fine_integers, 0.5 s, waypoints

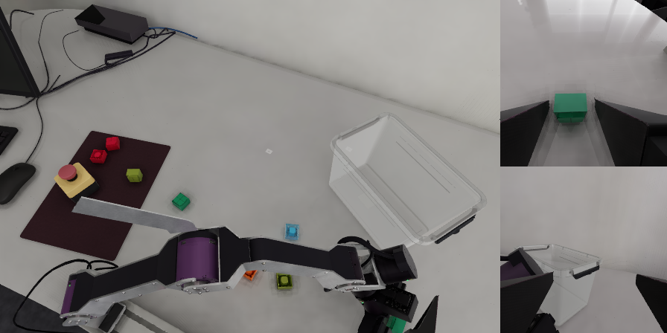R 239 -294 222, 100 1 -1, 1 -99 12, 89. L 238 -264 23, -10 -69 -72, -99 14 0, 52. Camera 34 -34 729, 50 24 -83, 44 -90 0
23928,-29431,22196,21767,1342,21543,8898,23849,-26388,2329,16231,-18759,6626,5223

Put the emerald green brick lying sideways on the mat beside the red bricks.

23928,-29431,22196,21767,1342,21543,8900,24022,-26005,2961,16363,-18681,6679,0
